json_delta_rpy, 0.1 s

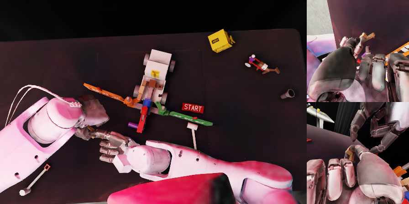R 337 211 86, 38 90 19, 19 -28 94, 10, tips -47 -80 195, -45 -98 196, -28 -75 101, -8 -76 93, 11 -84 84. L 348 200 116, -23 26 -94, 72 -60 -34, 31, tips -49 75 196, -47 115 195, -28 79 97, -7 80 91, 12 87 82. Camera 240 24 946, 20 -2 -98, -11 -99 0

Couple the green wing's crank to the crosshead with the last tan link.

{"right": {"grip": 0.00}, "left": {"position": {"x": 1.2, "y": -0.8, "z": 4.3}, "rotation": {"roll": -0.6, "pitch": -0.1, "yaw": 0.5}, "grip": 0.34}}
